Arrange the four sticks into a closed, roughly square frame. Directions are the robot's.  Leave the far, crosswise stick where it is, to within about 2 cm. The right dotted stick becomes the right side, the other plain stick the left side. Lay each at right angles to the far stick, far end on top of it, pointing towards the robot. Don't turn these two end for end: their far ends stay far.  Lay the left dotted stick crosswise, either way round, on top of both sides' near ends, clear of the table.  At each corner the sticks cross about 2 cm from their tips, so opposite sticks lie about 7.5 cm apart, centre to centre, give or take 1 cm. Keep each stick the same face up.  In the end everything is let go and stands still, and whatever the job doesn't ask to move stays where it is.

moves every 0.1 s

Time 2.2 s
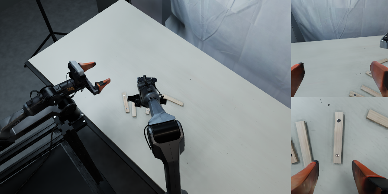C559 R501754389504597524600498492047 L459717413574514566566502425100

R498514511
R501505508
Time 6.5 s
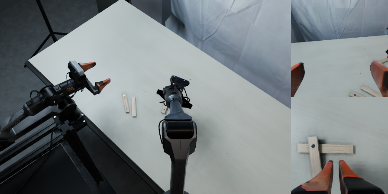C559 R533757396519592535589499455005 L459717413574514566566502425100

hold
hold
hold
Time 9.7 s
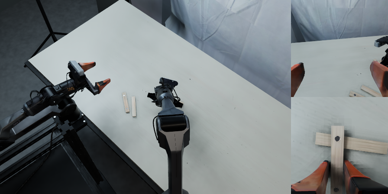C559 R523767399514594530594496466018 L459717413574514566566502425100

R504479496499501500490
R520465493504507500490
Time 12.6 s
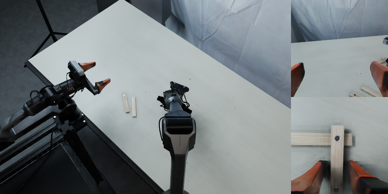C559 R534768392519594527589496454033 L459717413574514566566502425100

hold
hold
R499487501
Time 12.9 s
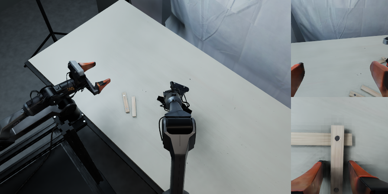C559 R534767392519594527589495454033 L459717413574514566566502425100

R498476501
R477465505499493501500
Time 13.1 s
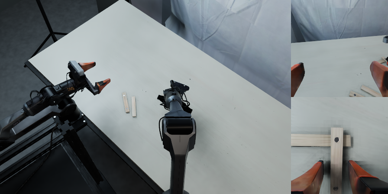C559 R534765393519595526589495454033 L459717413574514566566502425100

R457458508499486501500
R434461508498479502507
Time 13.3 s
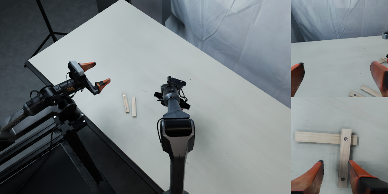C559 R528758394517595526592494461034 L459717413574514566566502425100

R421468506497475502507
R416477501496473502507
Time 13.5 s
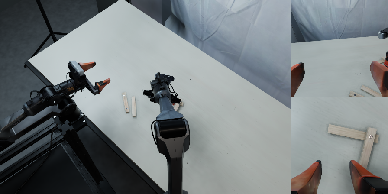C559 R515754395512596527597495475040 L459717413574514566566502425100

R415483497496472502500
R420495495496474502505
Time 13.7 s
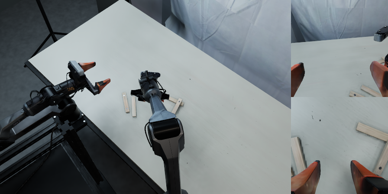C559 R502751395507596527599495490043 L459717413574514566566502425100

R426505494496476502500
R450515499497484502500
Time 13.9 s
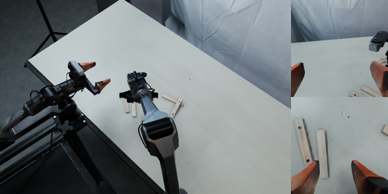C559 R491752394503597525600496503045 L459717413574514566566502425100

R472520504498491501500
R489514504499497501500
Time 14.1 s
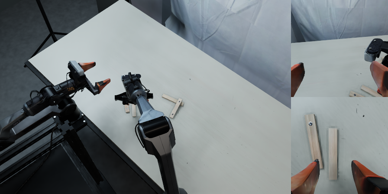C559 R487756394502597523600496508045 L459717413574514566566502425100

R494506503
R494499503
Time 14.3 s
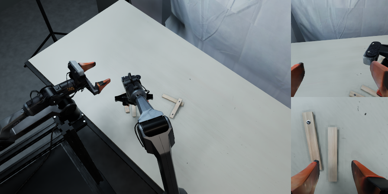C559 R487757394502597522600496508045 L459717413574514566566502425100

R494497504
R494497504
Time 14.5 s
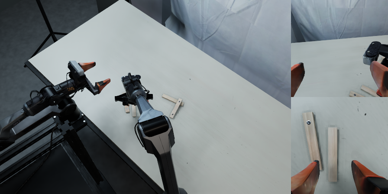C559 R487757394502597523600496508045 L459717413574514566566502425100

R495497503
R495498503
R495498503
R495498503
R495498503
R495498503
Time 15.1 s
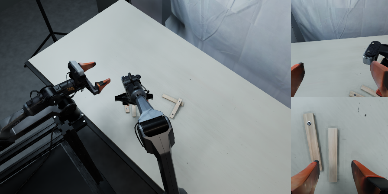C559 R487757394502597523600496508045 L459717413574514566566502425100

R495498502
R496498501
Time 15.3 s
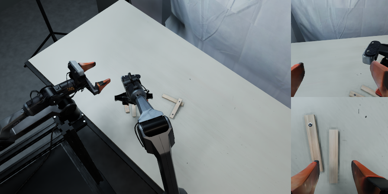C559 R487757395502597524600496508045 L459717413574514566566502425100

R497499500
R498499500
R498499500
R498499500
R498499500
R498499500
R498499500
R498499500
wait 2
R498507502499500500492
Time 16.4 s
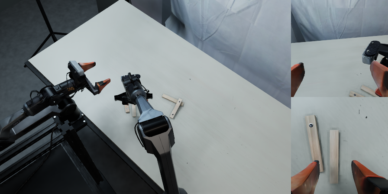C559 R486757395501597524600497508044 L459717413574514566566502425100

R497516504499500499492
R498524504499500499489
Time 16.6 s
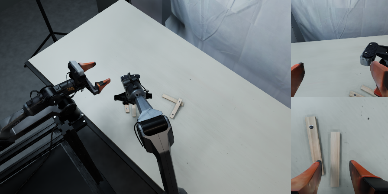C559 R486759396501597524600497508036 L459717413574514566566502425100

R499529502499500499493
R500525501
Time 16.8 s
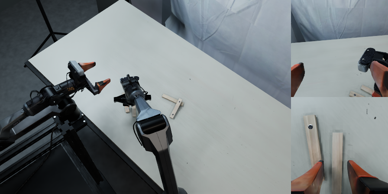C559 R485763397501597524600497509032 L459717413574514566566502425100

R501521500
R502516498
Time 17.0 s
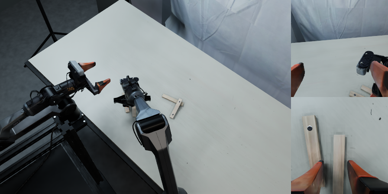C559 R485766397500597524600497509032 L459717413574514566566502425100

R503514496
R504511495
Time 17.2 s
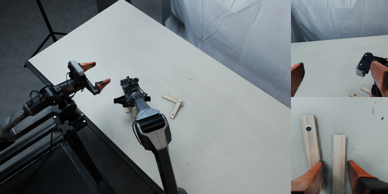C559 R485767397500597524600497509032 L459717413574514566566502425100

R504508495
R504506496
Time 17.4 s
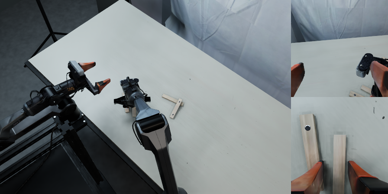C559 R485768397500597524600497509032 L459717413574514566566502425100

R504505496
R504506496
R504506496
R503505496
R503505496
R504506496
R504506496
R504506496
R504505496
R504505496
R504505496
R504504496
R503504496498501499476
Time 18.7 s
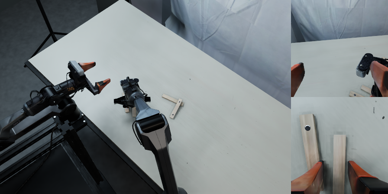C559 R485768397500597524600497509025 L459717413574514566566502425100

R503504496498501499476
R503504496498500499489
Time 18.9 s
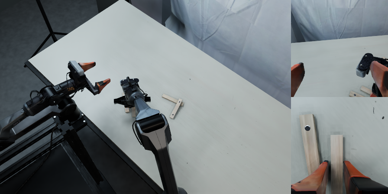C559 R485768397500597524600497509018 L459717413574514566566502425100

R503504496498500499491
R503504496498500499491
R502504495498501499491
R503492496
R505480497499502499490
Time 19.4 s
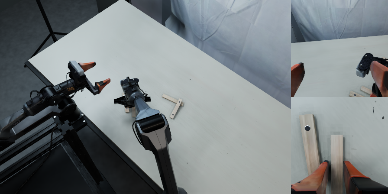C559 R485767397501597524600497509018 L459717413574514566566502425100

R525467504502511499490
R544455514507519500490
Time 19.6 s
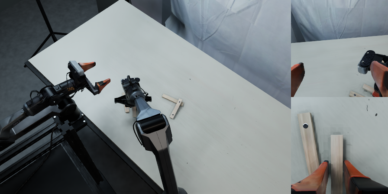C559 R487763397502597524600497504018 L459717413574514566566502425100

R567457521512529500490
R582465521514534500490
